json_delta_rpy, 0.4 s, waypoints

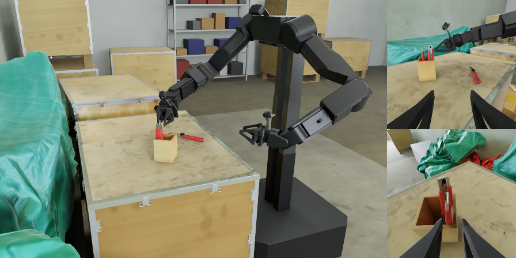R 704 94 139, 49 79 -36, 83 -55 -8, 26. L 402 290 137, 70 -71 8, -71 -70 0, 49. Base. Camera 1047 1470 628, -32 -88 -34, -94 34 0

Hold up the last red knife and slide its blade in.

{"right": {"position": {"x": -121.6, "y": -98.2, "z": 24.1}, "rotation": {"roll": 9.7, "pitch": 11.1, "yaw": -3.5}, "grip": 0.40}, "left": {"position": {"x": 0.0, "y": -0.2, "z": -0.1}, "rotation": {"roll": 0.0, "pitch": -0.1, "yaw": 0.0}, "grip": 0.50}, "base": {"forward": -0.1, "left": -0.2, "turn_left": 0.0}}
